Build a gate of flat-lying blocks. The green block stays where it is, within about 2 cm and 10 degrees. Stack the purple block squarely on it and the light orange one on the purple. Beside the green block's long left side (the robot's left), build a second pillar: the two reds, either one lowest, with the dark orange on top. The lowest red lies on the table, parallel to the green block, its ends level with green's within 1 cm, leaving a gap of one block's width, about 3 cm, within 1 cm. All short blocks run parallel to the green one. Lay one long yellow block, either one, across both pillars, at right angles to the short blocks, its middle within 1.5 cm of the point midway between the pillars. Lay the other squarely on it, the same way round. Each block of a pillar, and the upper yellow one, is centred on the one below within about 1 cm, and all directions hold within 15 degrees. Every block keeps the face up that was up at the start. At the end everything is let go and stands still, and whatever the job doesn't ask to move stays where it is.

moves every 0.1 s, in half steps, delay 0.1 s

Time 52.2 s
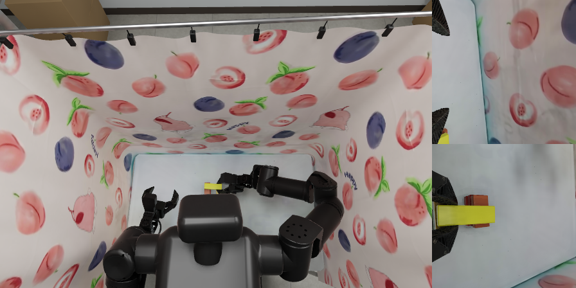C570 R498848313438579505508500600030e594738279 L438809310513558580599499484095e425737179

R498506492
R500504500500498500520
R500504502500500502520
R500502500500500500517
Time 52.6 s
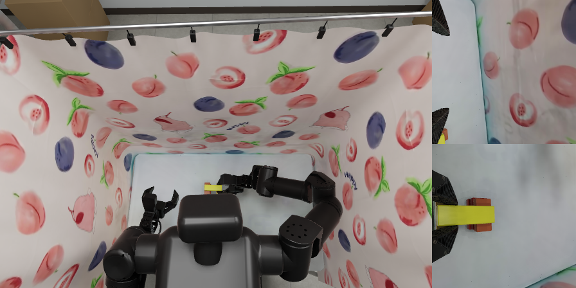C570 R498849312438579503505500600036e593739279 L438809310513558580599499484095e425737179

R500502496500498500507
hold
hold
hold
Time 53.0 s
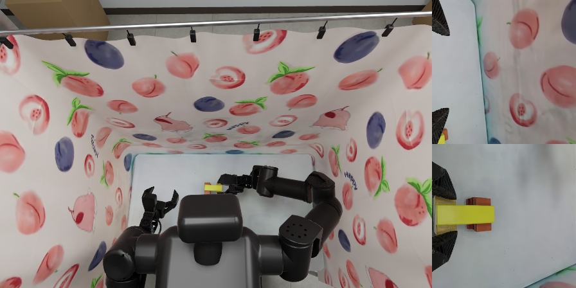C570 R498850312438579503505500600048e593739279 L438809310513558580599499484095e425737179

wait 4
R502478502
R502458502500500498500
R528460509500494494507
R551472518502490490507
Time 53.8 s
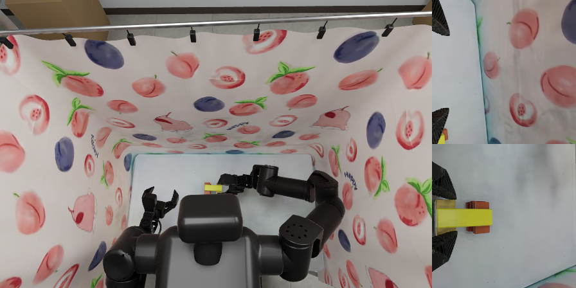C570 R499845311439579501503501600048e595736279 L438809310513558580599499484095e425737179

R571492523503490486505
R569498519501490488500
R571506517501490488500
R573510521503490488500
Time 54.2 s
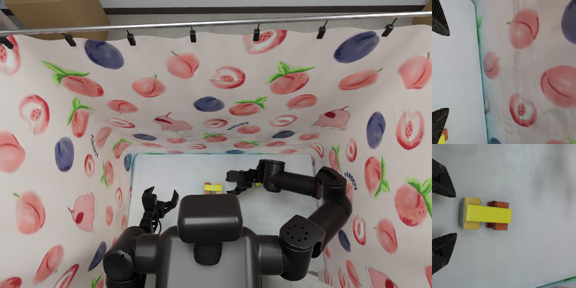C570 R511844313446584497495501600054e599731280 L438809310513558580599499484095e425737179

R571510519501490488500
R571510519501490488500
R569508519503490488500
R571510517503490488500
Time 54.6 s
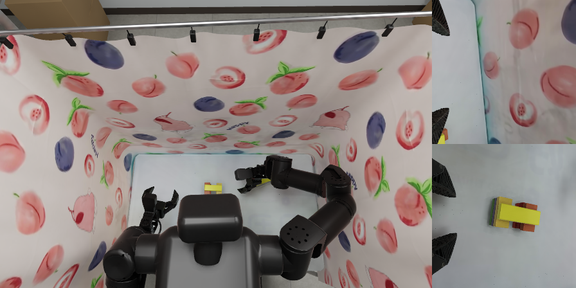C570 R525846316454588493486500599054e602727281 L438809310513558580599499484095e425737179

R571510517503490488500
R573510519503490488500
R571508517503490488500
R571510517503490488500
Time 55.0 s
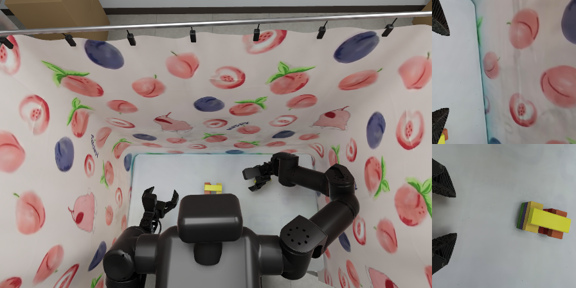C570 R539848319462592492478500597054e603725281 L438809310513558580599499484095e425737179

R563508515503492488500
R555506516504494490500
R543504512502494494500
R528504509
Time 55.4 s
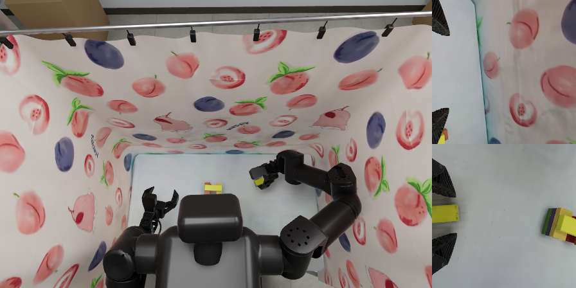C570 R551850321470595491471500596054e604723281 L438809310513558580599499484095e425737179

R522502507502498496500
R522502505502496496500
R522502505502496496500
R520502507
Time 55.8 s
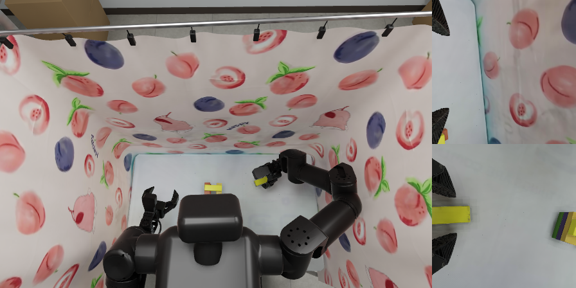C570 R555851322472596491469500595054e605723281 L438809310513558580599499484095e425737179

R516500505502498498500
R518500505
R516500505500498496500
R516502505
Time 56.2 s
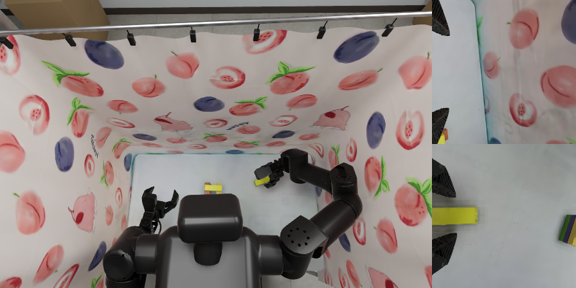C570 R559852322474596491467500594054e605723281 L438809310513558580599499484095e425737179

R506500506
R504500504
hold
hold
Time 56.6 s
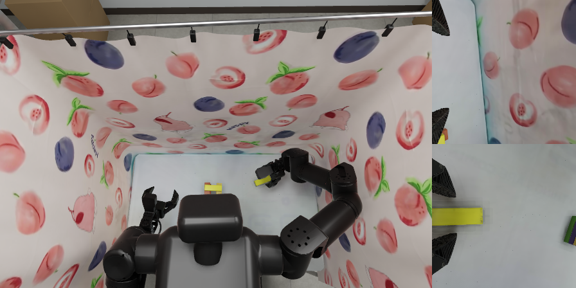C570 R560852323475597491467500594054e604723281 L438809310513558580599499484095e425737179

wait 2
R498522502
R498546502
R498550494
R498540492
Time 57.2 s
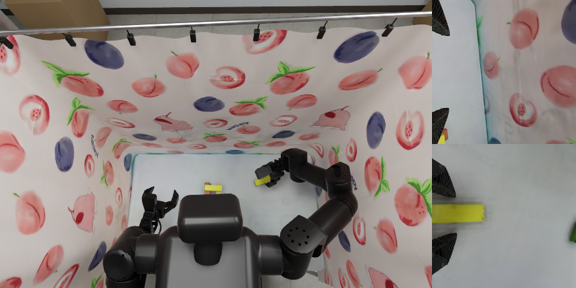C570 R560857324476597491466500594054e602726282 L438809310513558580599499484095e425737179

R498526494
R498516496
R498510498500500500460
R498506498500500500460
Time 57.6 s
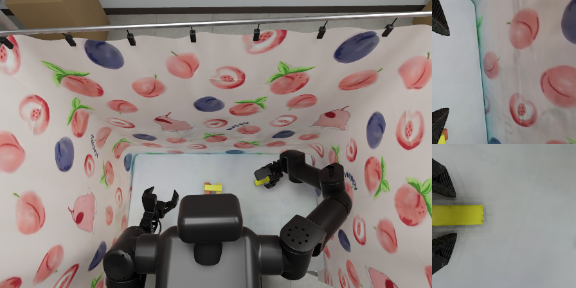C570 R560861323476597491466500594049e599729283 L438809310513558580599499484095e425737179

R498504496500500500460
R500502496500500500471
R500488496500500500471
R500472496500500500471
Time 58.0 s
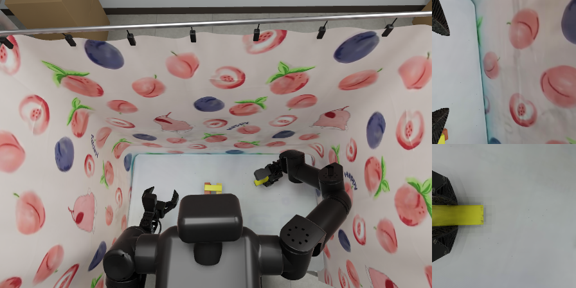C570 R560861323476597491466500594030e599729283 L438809310513558580599499484095e425737179

R494452500
R488442503
R490462502
R498486504
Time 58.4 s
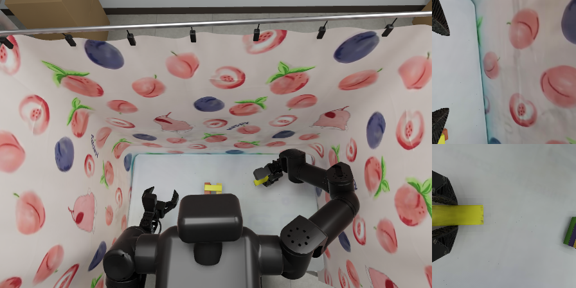C570 R558853322476597491466501594030e603724282 L438809310513558580599499484095e425737179

hold
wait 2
R474492497500506500490
R448488492500510500490
R428484491500508504490
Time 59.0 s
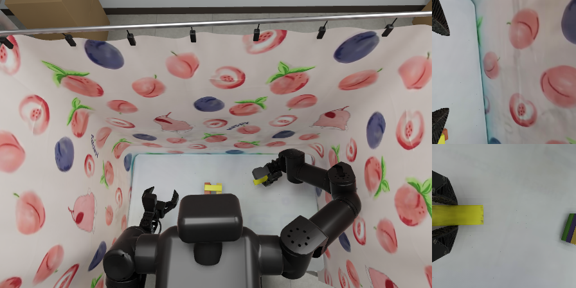C570 R556852322477597492469501595030e604723282 L438809310513558580599499484095e425737179

R430484491500508504490
R432484491502510502490
R429484487500508502490
R427486483498508502490
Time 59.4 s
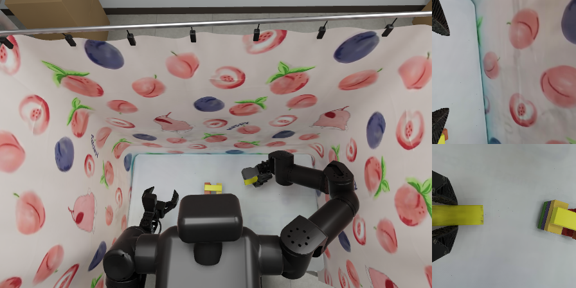C570 R543848321476597494476500597030e602724283 L438809310513558580599499484095e425737179

R429488487500510502490
R427486485500508502490
R429486485500508502490
R427486485500508502490
